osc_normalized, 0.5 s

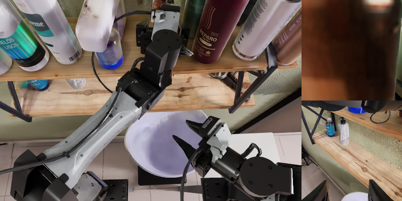R 129 -30 303, 65 70 -29, 73 -68 0, 45. L 417 9 339, 98 -10 -15, -10 -99 -3, 82. Camera 12 50 783, 38 -1 -93, -2 -100 0

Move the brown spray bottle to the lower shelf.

[0.000, 0.000, 0.000, 0.000, 0.000, 0.000, 0.08, -0.005, 0.002, 0.007, 0.003, -0.002, 0.006, -0.65]
